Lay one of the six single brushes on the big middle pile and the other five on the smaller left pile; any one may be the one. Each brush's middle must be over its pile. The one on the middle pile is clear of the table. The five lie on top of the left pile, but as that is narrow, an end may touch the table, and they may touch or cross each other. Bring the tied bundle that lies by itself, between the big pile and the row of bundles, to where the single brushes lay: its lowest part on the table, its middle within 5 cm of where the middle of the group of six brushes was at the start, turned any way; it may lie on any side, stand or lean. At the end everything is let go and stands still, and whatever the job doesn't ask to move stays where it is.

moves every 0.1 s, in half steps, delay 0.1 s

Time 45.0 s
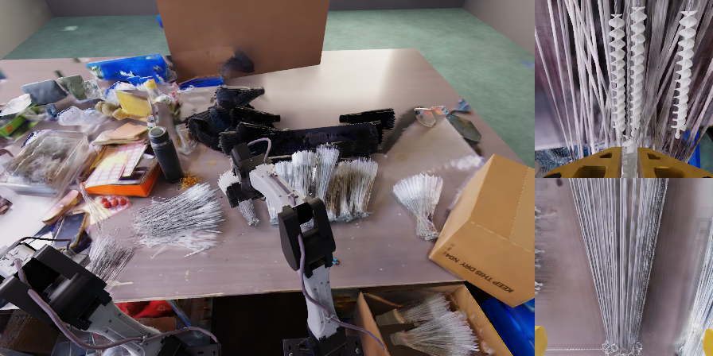C549 R485689386487594532592500538085 L363705313502600502599498490007

L502506496
L500504497
hold
hold
hold
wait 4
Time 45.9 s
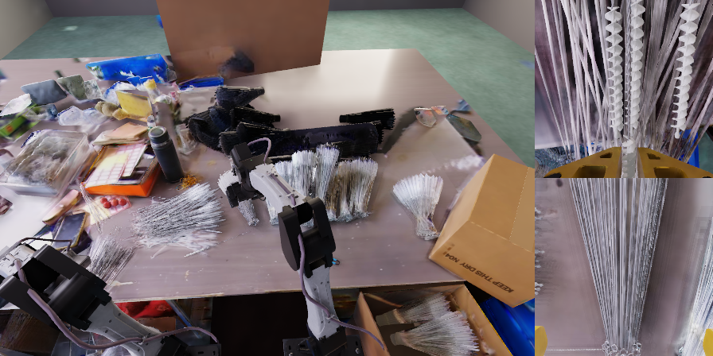C549 R485689387487594532592500538085 L364706312503600501599497490007

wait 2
L497498490
L493494482501498502494
L493494480
L493494480
L495494481
L496492485
L501498492
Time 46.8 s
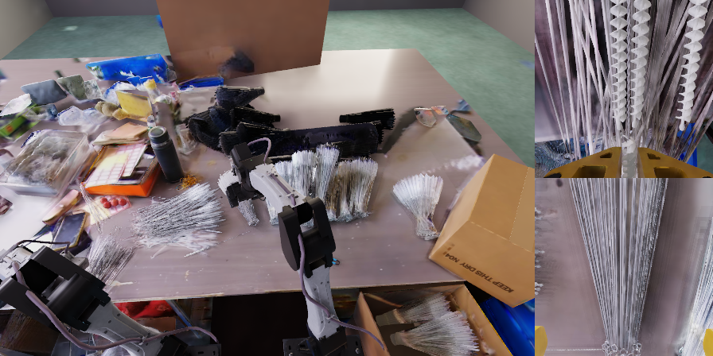C549 R485689387487594532592500538085 L363706311503600501600497492007

L503504497500504500494
L503502497500504500514
L500498497501504502509
L499498496501502502505
L499498496
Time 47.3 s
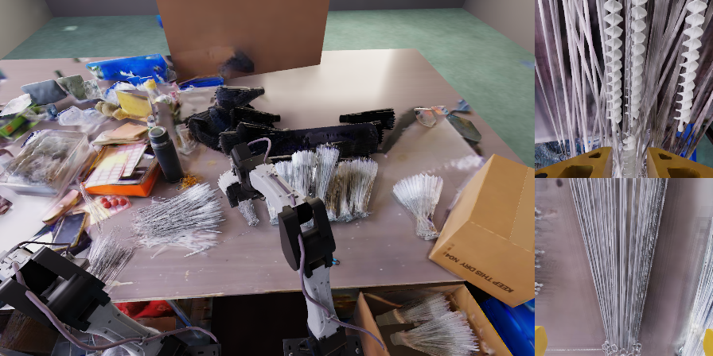C549 R485689387487594532592500538085 L364707310504600501600496492016

L499496496
L499496496
L499496496
L513472502
L525448508503504503500
L556434526502508506500
L584428547505516509500
L617438564504532507500
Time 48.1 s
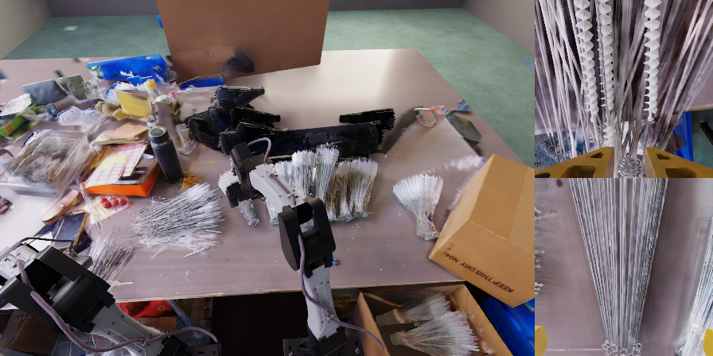C549 R485689387487594532592500538085 L369702312503600501599497488015

L632450567501544504500
L638462564500556503500
L637468563500564503500
L634474560500570503500
L631478559501574504500
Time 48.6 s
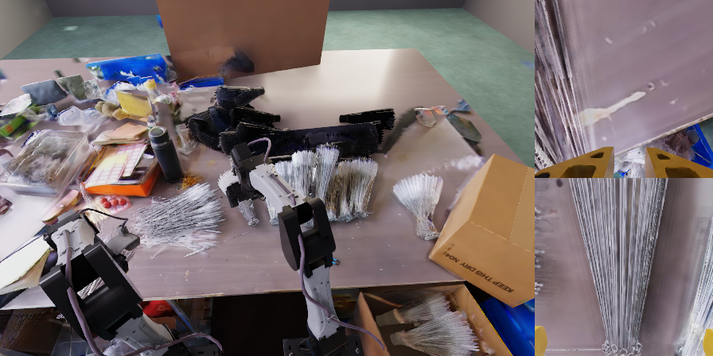C549 R485689387487594532592500538085 L397695327502600500588498453015

L630482568501574504500
L630482576502574506500
L632490579504566505500
L632496585505560503500
L617506577505538503500
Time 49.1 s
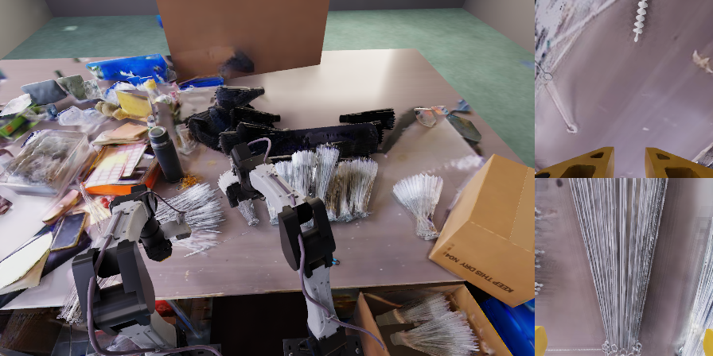C549 R485689387487594532592500538085 L427694342501600498554498416015

L603512570505520503500
L574524548504504502500
L554534530501496502500
L529532512498492501500
L516532500496494501500
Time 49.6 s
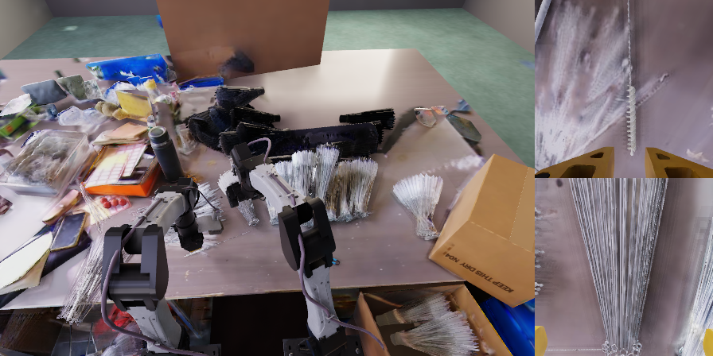C549 R485689387487594532592500538085 L445701351500600498540498408015

L506520495496494501500
L503510495
L504502499
L504502499
L504502499
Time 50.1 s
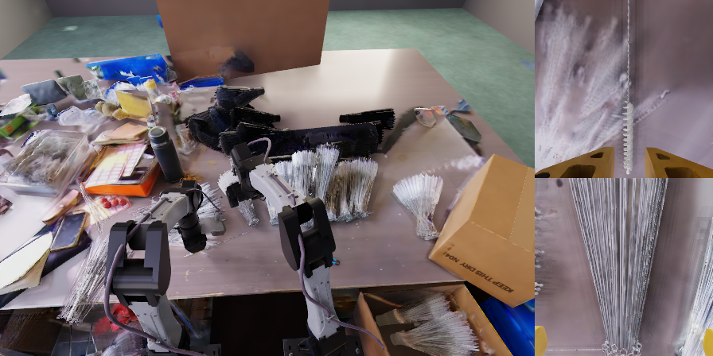C549 R485689387487594532592500538085 L446704351500600496542497409015

L504502499
L504502499
L503502497
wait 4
L501506502500502500500
L501514504
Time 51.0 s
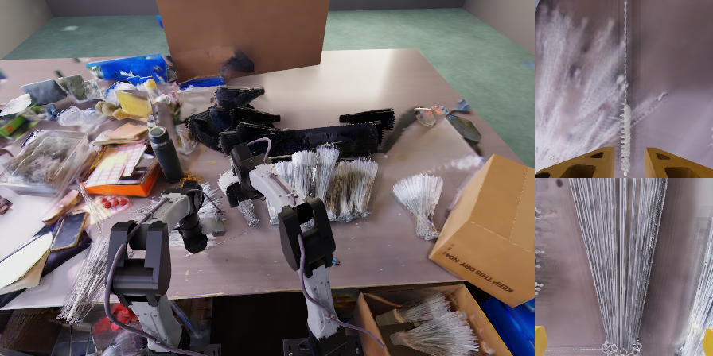C549 R485689387487594532592500538085 L447704351499600496542497409015

L501522504500504500500
L501528502
L502530499
L500528497
L500524497
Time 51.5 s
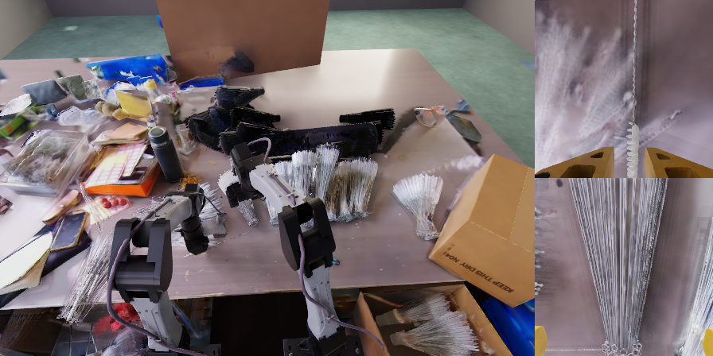C549 R485689387487594532592500538085 L447709352499600497542497409015

L500520497
L499514498
L500510497
L500502500
L500496500
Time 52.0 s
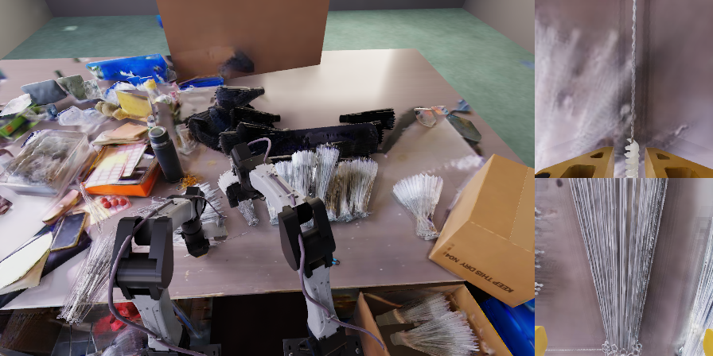C549 R485689387487594532592500538085 L447712351499600496542497409015

L500496500500504500485
L500496500500504500485
L500496500500504500494
L500498500500504500494
L500498500500504500494
L493460511508504494494
L488422520517502489494
L465392514521502482494
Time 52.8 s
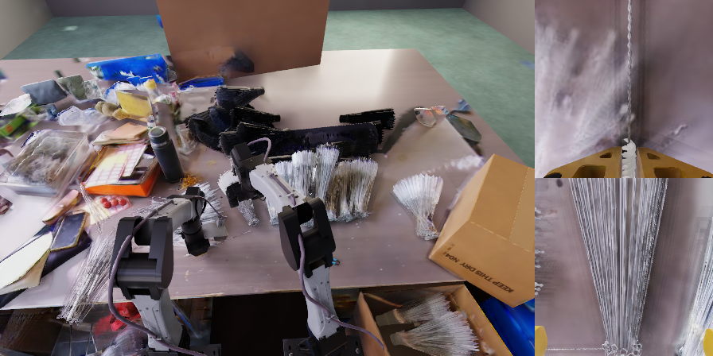C549 R485689387487594532592500538085 L447711351500600495542496409007

L443372514529502476494
L411386494526494481494
L393406475520490486494
L382440453512476490494
L377462441511464491494
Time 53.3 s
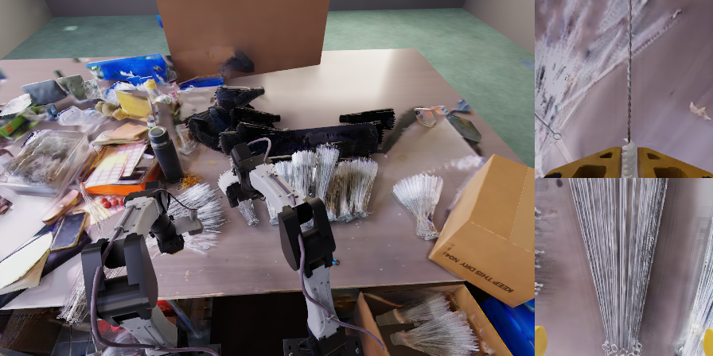C549 R485689387487594532592500538085 L430695345508600502551498414007

L379472437510452494494
L384478430508444494494
L380478439509440495494
L372476448512436498494
L368476446513432500494
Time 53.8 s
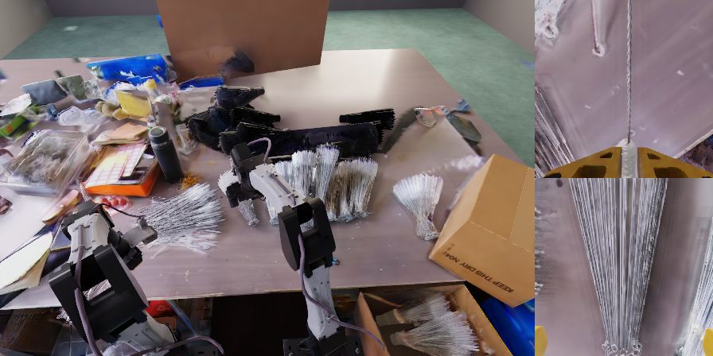C549 R485689387487594532592500538085 L402693332508599508580499440007

L364478444513430500494
L366490435510436499494
L367498432508440501494
L383512442503456503494
L398522450497470505494
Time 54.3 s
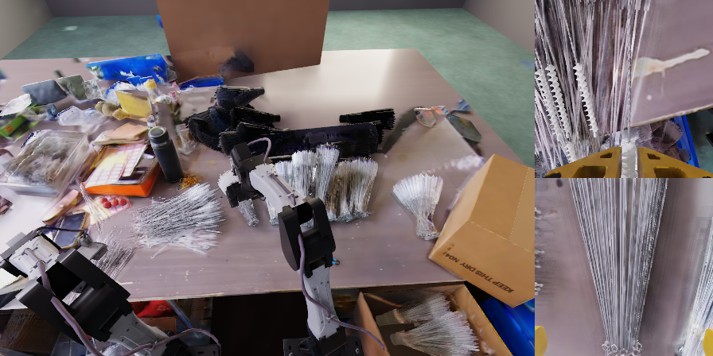C549 R485689387487594532592500538085 L376695316504599511598498481007

L431534464491486505494
L453542469485492504494
L476536481486498502494
L493530485487500500494
L497516490493500501494
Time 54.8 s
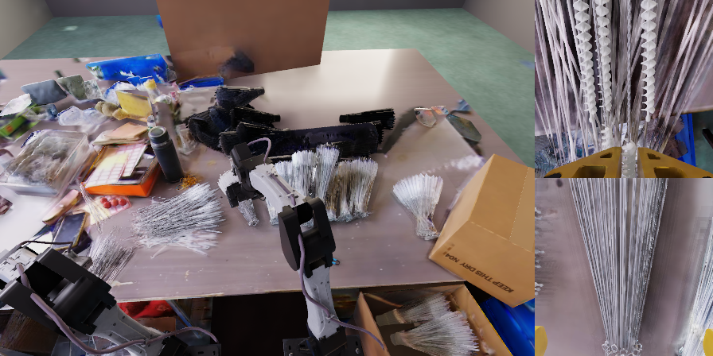C549 R485689387487594532592500538085 L367704311503600504599497490007

L498508491
L498502494
L499502496
L499502496
L499502496
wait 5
R495514504 L499502498500498500514
R494530508 L500500500500500500508
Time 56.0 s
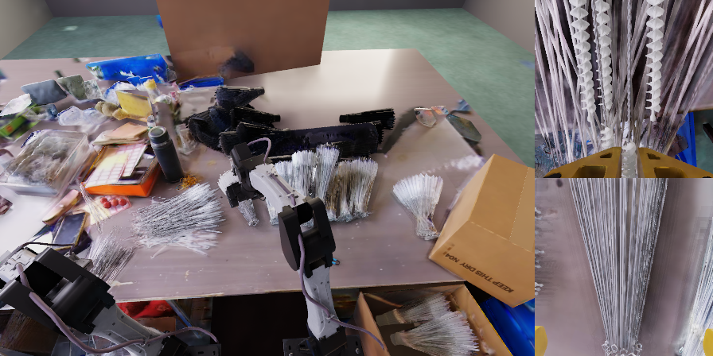C549 R485689387487594532592500538085 L367705310503600501599497490008

R489556515 L488456505504500507500
R488578513496498498500 L478410508507500515500
R489594512492498496500 L477374504521498516500
R492600509490498495500 L473348499535498517500
R492590509492498496500 L483352496550500513526
